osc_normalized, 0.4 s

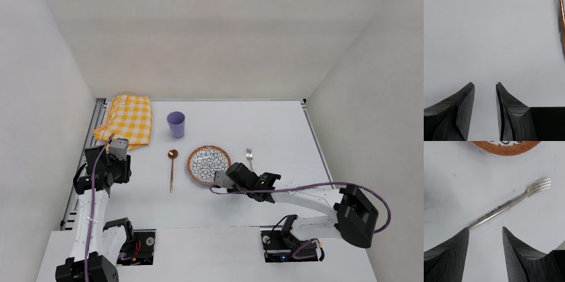R 215 -146 81, 58 18 -80, 82 -17 55, 36. L 230 318 138, 69 -12 -71, -17 -99 0, 26. Camera -192 15 950, 57 -3 -82, -2 -100 2

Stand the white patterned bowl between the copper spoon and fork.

[0.031, -0.257, 0.066, 0.232, 0.125, -0.379, 0.25, 0.000, 0.000, 0.000, 0.000, 0.000, 0.000, 0.45]
